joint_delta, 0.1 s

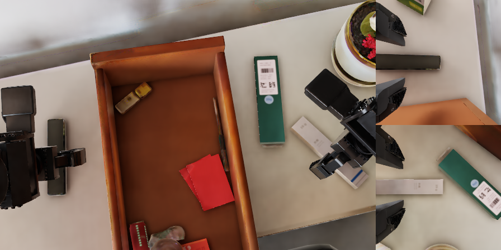R joints -14 -46 38 -103 -56 74 -14, 296 -269 36, 9 6 -99, 53 -85 0, 63. L joints -13 27 -18 -90 49 71 22, 407 251 35, 28 -5 -96, -15 -99 0, 64. Camera 165 44 976, 25 -6 -97, -23 -97 0

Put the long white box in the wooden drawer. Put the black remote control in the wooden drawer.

R485506540538514464513495 L479499464552482462476495
